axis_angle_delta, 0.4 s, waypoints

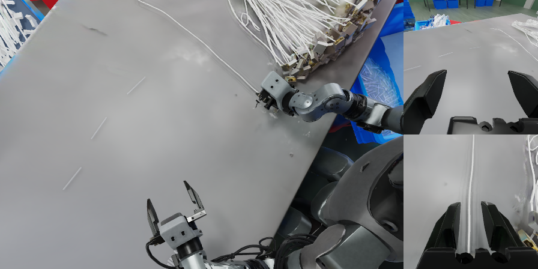R 308 -103 55, 72 -6 -69, 6 -99 16, 25. L 289 284 198, 89 -36 -28, -36 -93 4, 82. Camera 245 226 773, 14 -15 -98, -73 -68 0

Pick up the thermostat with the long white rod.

right position: 1.4 0.0 -1.5; rotation: -0.74 0.67 -0.06 3.7; gripper: 2.4
left position: 0.0 0.0 0.0
